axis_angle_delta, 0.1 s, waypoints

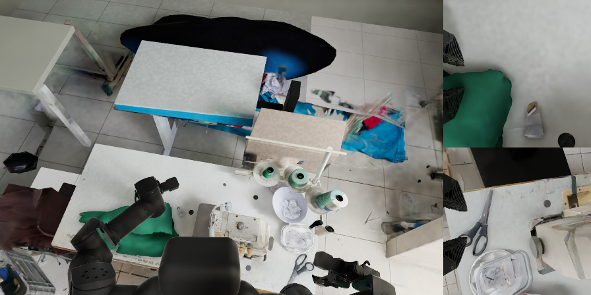R 138 -401 214, 11 29 -95, 94 -35 0, 36. L 406 282 48, 1 10 -100, -87 -49 -6, 29. Camera 31 -49 1401, 46 2 -89, 4 -100 0

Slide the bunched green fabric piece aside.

right position: 0.0 0.0 0.0; rotation: 0.40 0.62 0.68 0.2; gripper: 3.7
left position: 0.0 0.0 0.0; rotation: 0.44 0.42 0.79 0.3; gripper: 3.0
